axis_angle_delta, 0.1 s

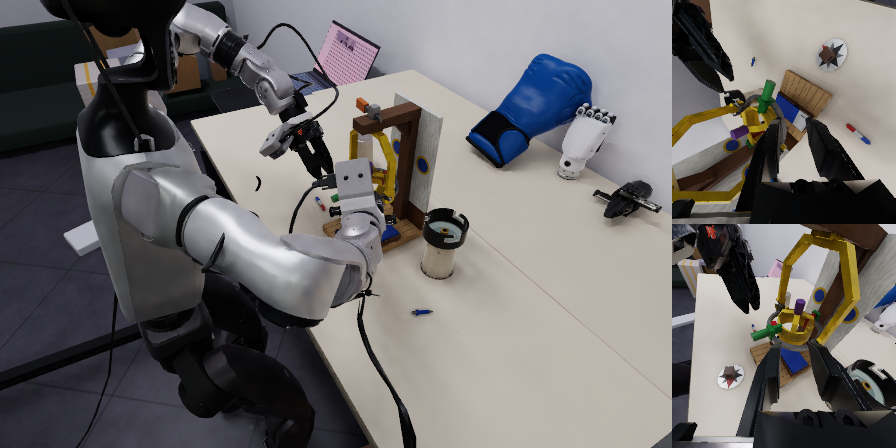R 296 -75 159, 53 81 -26, 85 -48 21, 29. L 283 44 142, 19 -61 -77, -35 69 -64, 27. Camera -11 -546 585, 36 67 -65, 88 -48 -1

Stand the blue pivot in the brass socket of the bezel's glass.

right position: -0.6 -1.6 -1.3; rotation: -0.81 -0.16 0.57 11.2; gripper: 2.9
left position: 0.7 2.1 -1.7; rotation: 0.17 0.61 0.78 12.4; gripper: 2.8
